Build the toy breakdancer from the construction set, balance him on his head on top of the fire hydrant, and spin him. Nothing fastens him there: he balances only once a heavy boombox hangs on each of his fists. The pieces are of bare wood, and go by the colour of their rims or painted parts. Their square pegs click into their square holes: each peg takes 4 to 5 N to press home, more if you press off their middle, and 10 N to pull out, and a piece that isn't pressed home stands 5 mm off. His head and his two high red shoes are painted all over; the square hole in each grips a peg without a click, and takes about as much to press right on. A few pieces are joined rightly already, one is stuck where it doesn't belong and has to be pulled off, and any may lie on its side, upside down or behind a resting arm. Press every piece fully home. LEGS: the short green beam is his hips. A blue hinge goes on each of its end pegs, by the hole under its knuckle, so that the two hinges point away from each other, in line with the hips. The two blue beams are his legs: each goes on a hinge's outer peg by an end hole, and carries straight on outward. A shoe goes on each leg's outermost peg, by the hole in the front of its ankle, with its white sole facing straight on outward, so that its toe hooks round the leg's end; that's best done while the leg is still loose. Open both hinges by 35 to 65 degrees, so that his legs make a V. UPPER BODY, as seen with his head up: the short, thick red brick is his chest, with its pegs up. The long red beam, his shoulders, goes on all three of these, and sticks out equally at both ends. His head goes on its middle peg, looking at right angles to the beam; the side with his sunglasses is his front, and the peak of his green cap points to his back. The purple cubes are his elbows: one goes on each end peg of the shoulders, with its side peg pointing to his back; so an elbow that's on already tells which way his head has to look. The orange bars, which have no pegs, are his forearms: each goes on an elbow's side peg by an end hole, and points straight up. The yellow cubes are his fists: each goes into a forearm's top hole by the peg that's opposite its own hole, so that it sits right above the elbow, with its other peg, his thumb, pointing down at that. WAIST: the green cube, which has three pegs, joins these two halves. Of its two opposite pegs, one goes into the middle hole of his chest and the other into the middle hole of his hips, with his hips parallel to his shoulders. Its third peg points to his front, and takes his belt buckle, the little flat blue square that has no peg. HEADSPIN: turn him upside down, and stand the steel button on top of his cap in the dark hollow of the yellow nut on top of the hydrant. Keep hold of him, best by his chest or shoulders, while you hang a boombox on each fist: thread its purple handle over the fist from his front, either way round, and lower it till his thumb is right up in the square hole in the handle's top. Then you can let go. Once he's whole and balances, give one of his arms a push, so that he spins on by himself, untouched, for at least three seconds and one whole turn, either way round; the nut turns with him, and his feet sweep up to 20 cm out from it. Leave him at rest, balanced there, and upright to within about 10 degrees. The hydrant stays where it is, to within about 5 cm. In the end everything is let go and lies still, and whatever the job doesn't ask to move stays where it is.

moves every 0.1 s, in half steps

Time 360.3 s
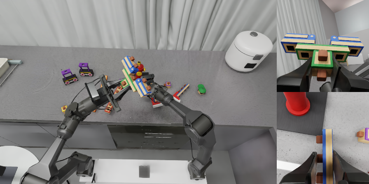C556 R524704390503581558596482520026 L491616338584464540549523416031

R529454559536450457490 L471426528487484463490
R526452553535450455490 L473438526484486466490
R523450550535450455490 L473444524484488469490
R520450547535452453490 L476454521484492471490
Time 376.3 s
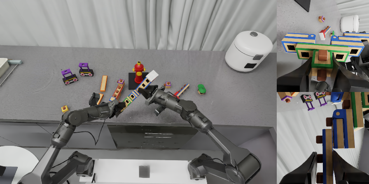C556 R504649356416510553448461424026 L484661339574549546552415508031

R459458448494476520490 L495528515493496504490
R457456444494474520490 L497530517493496504490
R456454443493472521490 L497532517491496506490
R454452438492472524490 L495534518491494506490
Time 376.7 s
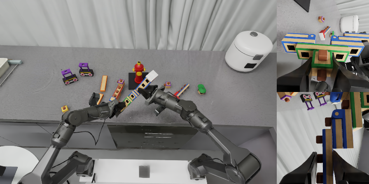C556 R504649356416510553448462424026 L484661339574549547552415508031

R453450437492470524490 L495536518491494506490
R453450437491470522490 L497536520491494506490
R453452437491470522490 L495536518490494507490
R453452437491470522490 L495536518490494507490
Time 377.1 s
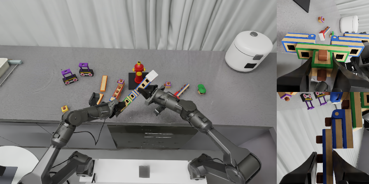C556 R504649356416510553448462424026 L484660339574549547552415508031

R453452437490470524490 L495538518490494507490
R453452437490470524490 L495538518490496507490
R453452437490470524490 L495538518490496507490
R453452437490470524490 L495538518490494507490
R453454437490470524490 L497538517490496507490
R453452437490470524490 L495536518490494507490
R453452437491470522490 L495538518490494507490
R463464453490476521490 L497528511493496504490
R471474467488482517490 L498520507494498503490
R474480475490486515490 L499516504496498501490
R474480475488486517490 L499516504
R479484481488488514490 L499514501496500501490
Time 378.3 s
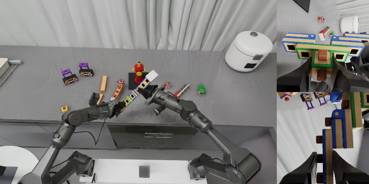C556 R504649356416510553448462424026 L484660339574549547552415508031

R483490488490492513490 L499512501
R485492493488494511490 L500512500497500503490
R486496497490496510490 L501512499
R489498500490498510490 L501508499496500501490
